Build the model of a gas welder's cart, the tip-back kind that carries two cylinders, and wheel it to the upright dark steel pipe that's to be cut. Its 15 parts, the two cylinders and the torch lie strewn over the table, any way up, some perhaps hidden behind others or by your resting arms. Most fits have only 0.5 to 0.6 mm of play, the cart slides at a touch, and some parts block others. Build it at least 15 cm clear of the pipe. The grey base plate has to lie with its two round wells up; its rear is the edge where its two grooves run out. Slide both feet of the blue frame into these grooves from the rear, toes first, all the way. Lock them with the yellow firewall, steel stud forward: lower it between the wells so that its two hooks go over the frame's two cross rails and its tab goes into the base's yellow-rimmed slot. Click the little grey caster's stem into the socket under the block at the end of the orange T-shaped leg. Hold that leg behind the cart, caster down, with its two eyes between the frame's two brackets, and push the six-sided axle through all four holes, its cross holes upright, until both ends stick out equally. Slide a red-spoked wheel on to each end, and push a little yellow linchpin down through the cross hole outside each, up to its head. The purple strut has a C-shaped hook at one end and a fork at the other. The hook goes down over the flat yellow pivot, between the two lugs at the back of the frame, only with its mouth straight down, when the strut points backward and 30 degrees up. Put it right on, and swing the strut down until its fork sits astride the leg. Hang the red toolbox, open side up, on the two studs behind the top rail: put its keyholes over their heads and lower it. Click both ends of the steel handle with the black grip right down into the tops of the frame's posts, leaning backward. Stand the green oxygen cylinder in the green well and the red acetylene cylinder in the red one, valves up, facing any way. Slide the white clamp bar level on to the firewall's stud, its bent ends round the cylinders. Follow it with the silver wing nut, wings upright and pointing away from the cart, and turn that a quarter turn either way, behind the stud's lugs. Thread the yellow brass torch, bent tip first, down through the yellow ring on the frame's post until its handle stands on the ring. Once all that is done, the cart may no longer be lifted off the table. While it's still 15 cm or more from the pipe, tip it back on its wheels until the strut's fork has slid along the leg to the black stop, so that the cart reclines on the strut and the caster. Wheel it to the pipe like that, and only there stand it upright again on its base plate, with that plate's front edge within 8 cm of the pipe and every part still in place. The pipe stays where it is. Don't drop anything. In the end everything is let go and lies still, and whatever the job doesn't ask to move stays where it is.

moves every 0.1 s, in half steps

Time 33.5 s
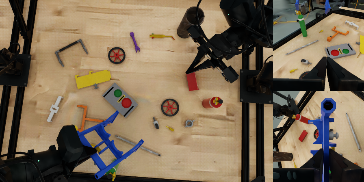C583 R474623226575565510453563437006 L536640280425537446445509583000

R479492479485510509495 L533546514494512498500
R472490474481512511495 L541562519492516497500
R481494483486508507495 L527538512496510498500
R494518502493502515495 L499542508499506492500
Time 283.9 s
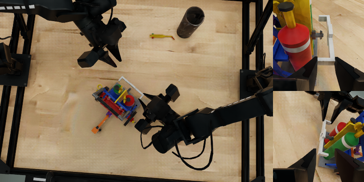C583 R485655290552561440450464421024 L504673266435550558566499575021

hold
hold
L496500496
L494500494
L494500494
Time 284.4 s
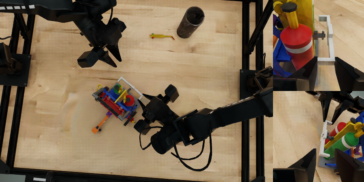C583 R485655290552561440450464421024 L503673265435550558566499575021

L496500494
L496502494
L493500492
L493500492
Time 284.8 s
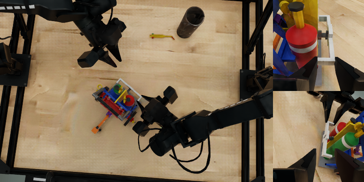C583 R485655290552561440450464421024 L502673264435550558566499575021

L493500492
L494500494
L493500492
L493498492
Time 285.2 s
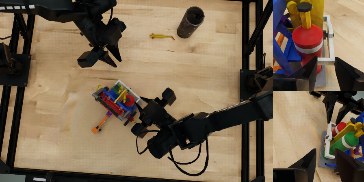C583 R485655290552561440450464421024 L500673263435550558566499575021

L493498492
L493500492
L493500492
L496500494
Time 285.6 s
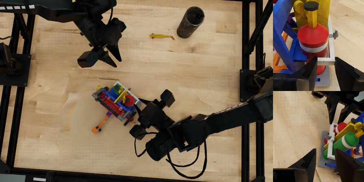C583 R485655290552561440450464421024 L499673262435550558566499575021

hold
hold
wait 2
R486492495509494491500 L500500500498500500514
R471484490521488483500 L500500500500500500514
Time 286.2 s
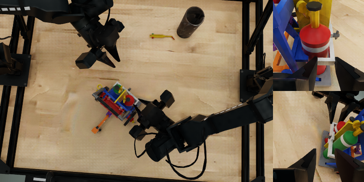C583 R483654290555562444451470418024 L499673261435550558566499575027

R465478486526484476500 L500500500500500500512
R463474488528484476500
R465476490526484476500
R467478488524486476500
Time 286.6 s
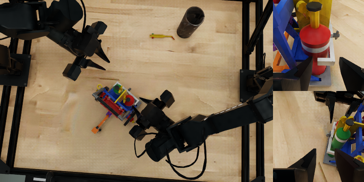C583 R476649287570561462456494410024 L499673261435550558566499575034

R482486493515492487500 L513492489
R494494496504496496500 L525480478
L544482469500492498514
L558486468498486496514
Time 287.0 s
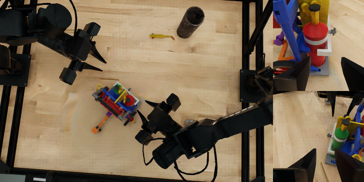C583 R474648286573559467459500409024 L504670258435550557565499576039

L543494481500490496509
L543504485498484494500
L557514486497476490500
L553514484497478490500
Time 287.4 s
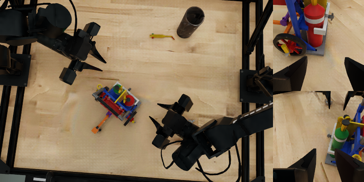C583 R474648286573559467459500409024 L515671253430555546554497584048

L553512484499478492500
L561512484497474492500
L555514486499476492500
L555510486497476492500
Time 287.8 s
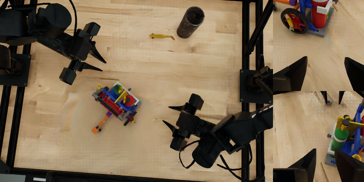C583 R474648286573559467459500409024 L526673251427559534539496592048

L563510484497474492500
L557510482497476492500
L557510484498478494500
L565510484497474492500
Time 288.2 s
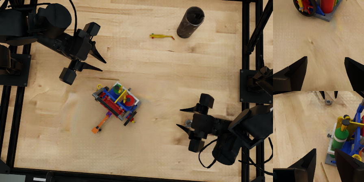C583 R474648286573559467459500409024 L538674247425563520523496597048

L557510486499476492500
L555510486497476492500
L559512486497476492500
L553512486498478494500
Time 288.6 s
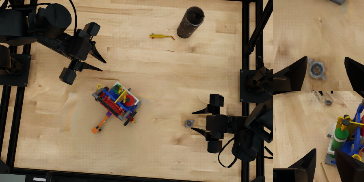C583 R474648286573559467459500409024 L550677245427568507507497600048

L543510491498480494500
L536512492498482494500
L532512492500484496500
L526510494500488496500
